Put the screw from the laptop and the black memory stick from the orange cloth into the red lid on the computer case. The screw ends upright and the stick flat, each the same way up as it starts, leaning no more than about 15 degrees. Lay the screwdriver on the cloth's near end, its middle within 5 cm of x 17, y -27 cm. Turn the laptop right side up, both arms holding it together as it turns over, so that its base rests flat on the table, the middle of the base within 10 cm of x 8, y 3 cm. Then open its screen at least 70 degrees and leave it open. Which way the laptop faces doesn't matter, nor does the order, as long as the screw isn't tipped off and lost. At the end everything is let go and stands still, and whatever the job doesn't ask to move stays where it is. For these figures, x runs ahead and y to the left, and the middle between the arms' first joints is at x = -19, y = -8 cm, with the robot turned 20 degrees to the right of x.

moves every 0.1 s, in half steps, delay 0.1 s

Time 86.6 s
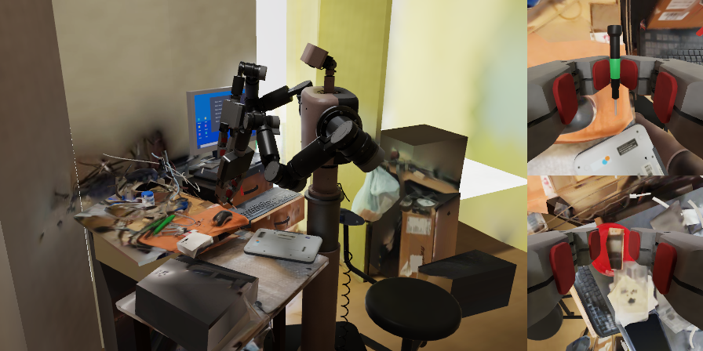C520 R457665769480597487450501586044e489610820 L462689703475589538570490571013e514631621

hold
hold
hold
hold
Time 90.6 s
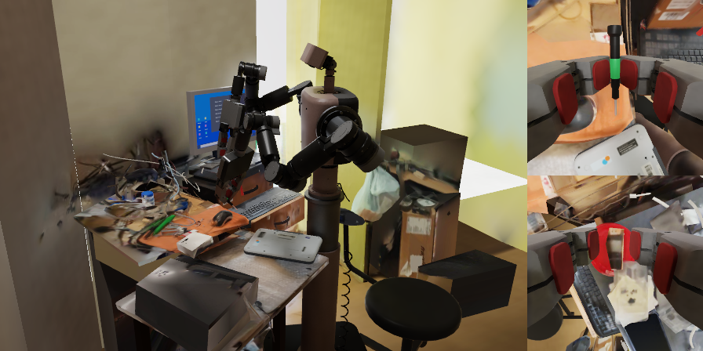C520 R457665769480597487450501586047e489610820 L462689703475589538570490571013e514631621

hold
hold
hold
hold
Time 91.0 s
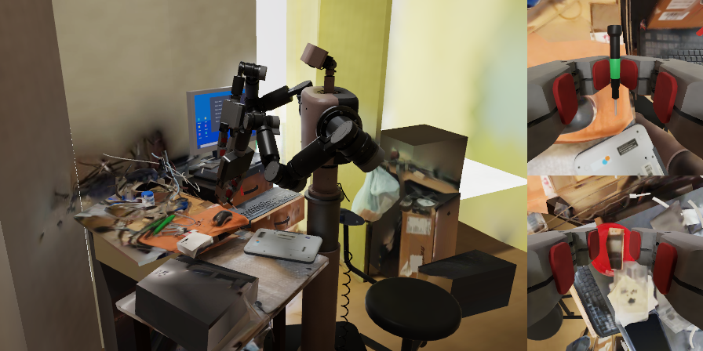C520 R457665769480597487450501586046e489610820 L462689703475589538570490571013e514631621

hold
hold
hold
hold
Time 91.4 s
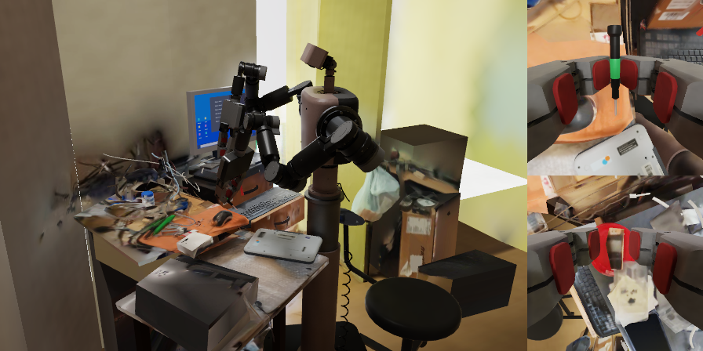C520 R457665769480597487450501586046e489610820 L462689703475589538570490571013e514631621

hold
hold
hold
hold
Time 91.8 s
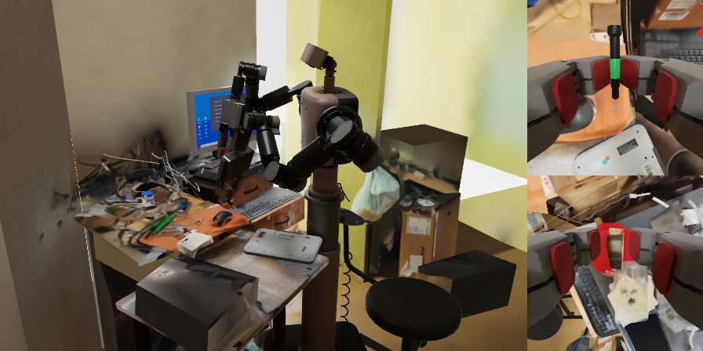C520 R457665769480597487450501586045e489610820 L462689703475589538570490571013e514631621

hold
hold
hold
hold
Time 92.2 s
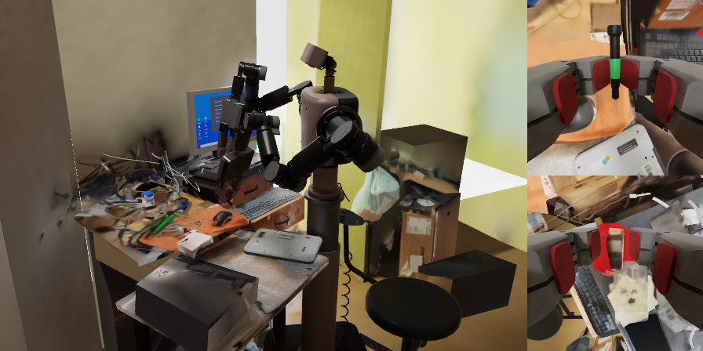C520 R457665769480597487450501586045e489610820 L462689703475589538570490571013e514631621

hold
hold
hold
hold
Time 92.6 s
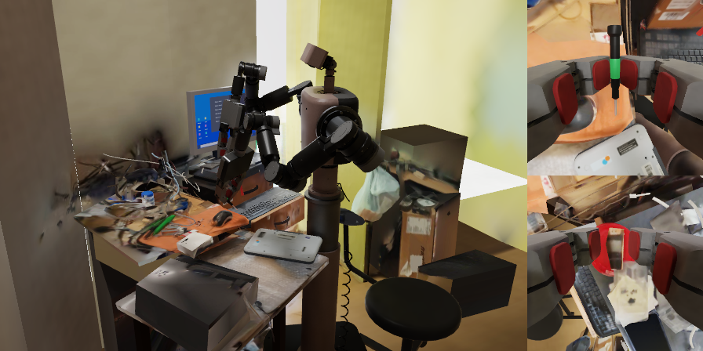C520 R457665769480597487450501586044e489610820 L462689703475589538570490571013e514631621

hold
hold
hold
hold
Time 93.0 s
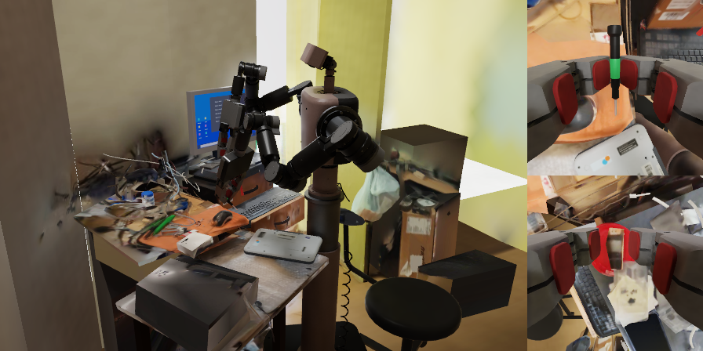C520 R457665769480597487450501586044e489610820 L462689703475589538570490571013e514631621

hold
hold
hold
hold
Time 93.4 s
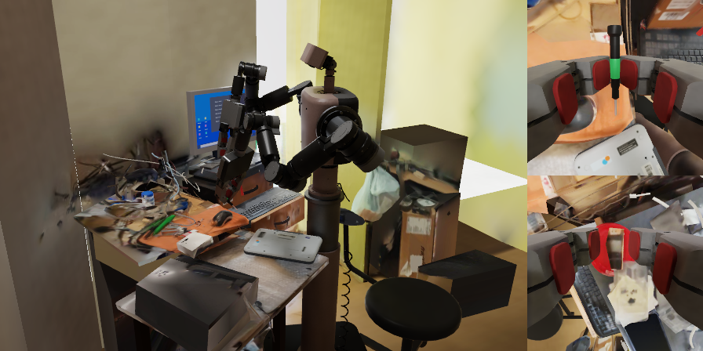C520 R457665769480597487450501586044e489610820 L462689703475589538570490571013e514631621

hold
hold
hold
hold
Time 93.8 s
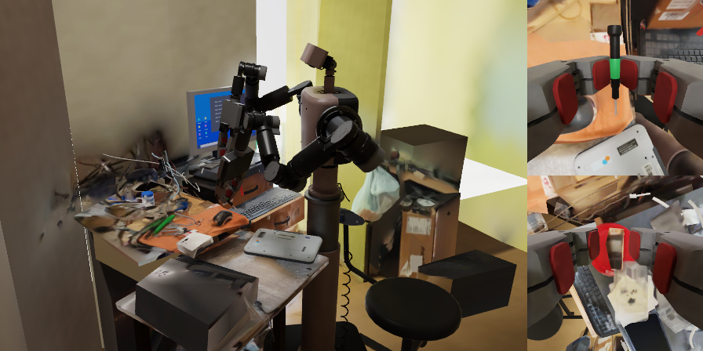C520 R457665769480597487450501586044e489610820 L462689703475589538570490571013e514631621

hold
hold
hold
hold
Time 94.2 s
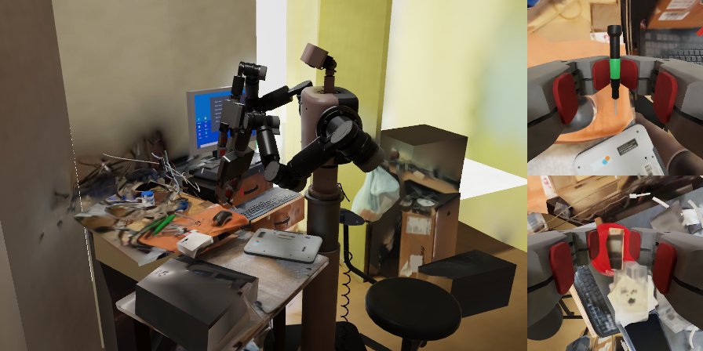C520 R457665769480597487450501586045e489610820 L462689703475589538570490571013e514631621

hold
hold
hold
hold
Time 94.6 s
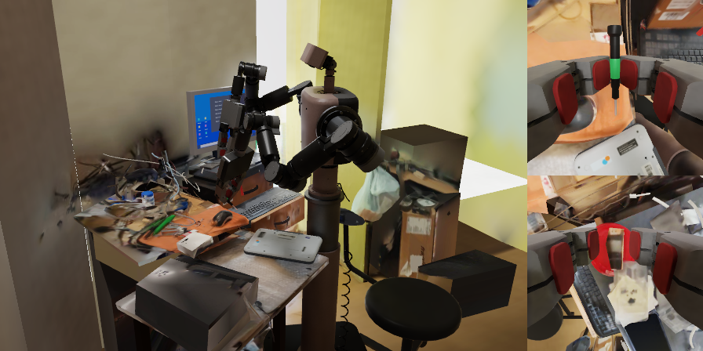C520 R457665769480597487450501586045e489610820 L462689703475589538570490571013e514631621

hold
hold
hold
hold
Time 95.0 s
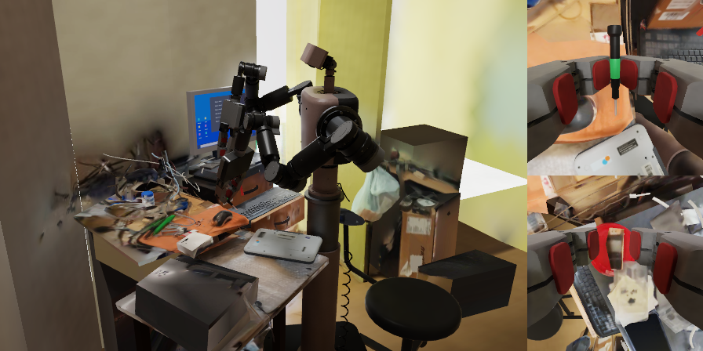C520 R457665769480597487450501586046e489610820 L462689703475589538570490571013e514631621

hold
hold
hold
hold
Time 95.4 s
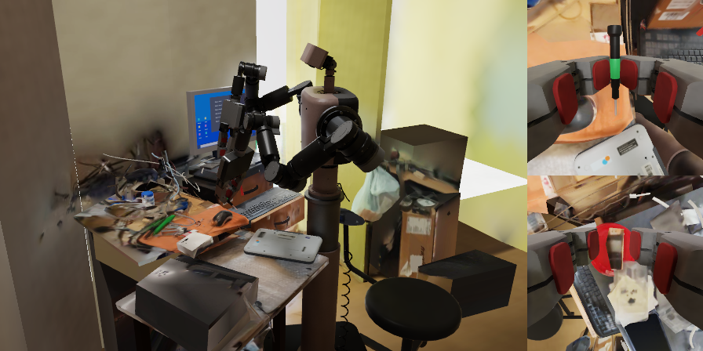C520 R457665769480597487450501586046e489610820 L462689703475589538570490571013e514631621

hold
hold
hold
hold
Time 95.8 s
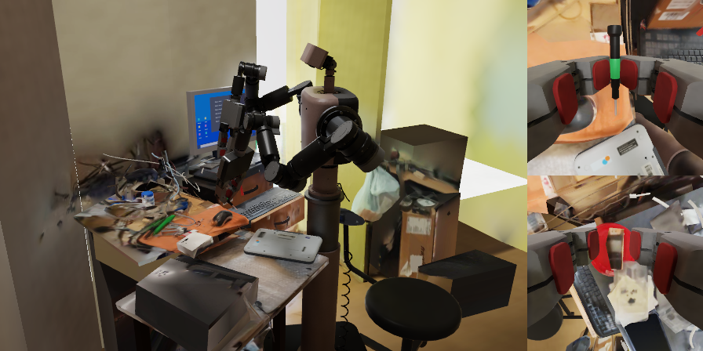C520 R457665769480597487450501586047e489610820 L462689703475589538570490571013e514631621

hold
hold
hold
hold
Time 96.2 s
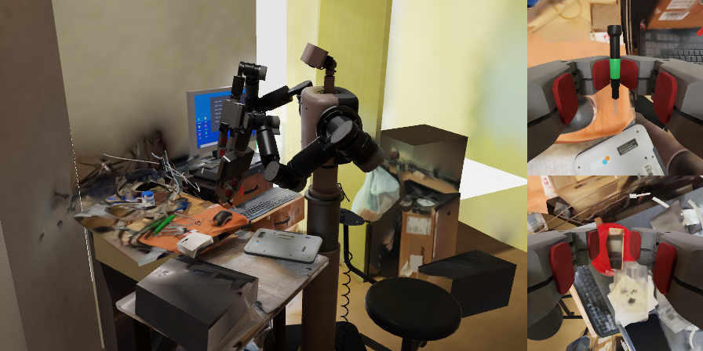C520 R457665769480597487450501586046e489610820 L462689703475589538570490571013e514631621

hold
hold
hold
hold
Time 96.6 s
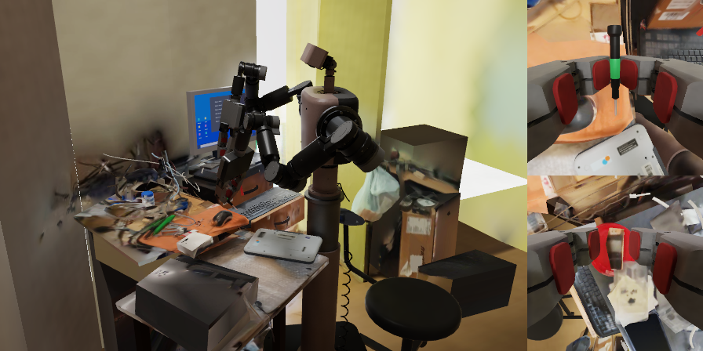C520 R457665769480597487450501586046e489610820 L462689703475589538570490571013e514631621

hold
hold
hold
hold
